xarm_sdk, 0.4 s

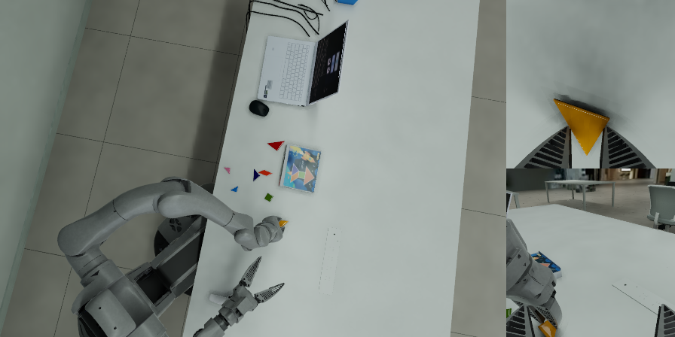R 361 -251 190, 94 1 -35, 1 -100 -1, 119. L 513 -154 26, 35 -14 -93, 37 93 0, 30. Camera 456 -37 1477, 9 10 -99, 76 -65 0
right.set_servo_cartesian([360.6, -251.3, 189.9, -177.8, -69.5, -1.7])
right.set_gripper_position(844)
left.set_servo_cartesian([513.3, -153.7, 25.6, -180.0, 22.1, 158.5])
left.set_gripper_position(212)

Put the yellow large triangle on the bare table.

right.set_gripper_position(842)
left.set_servo_cartesian([513.8, -153.8, 21.5, -180.1, 22.0, 158.3])
left.set_gripper_position(187)
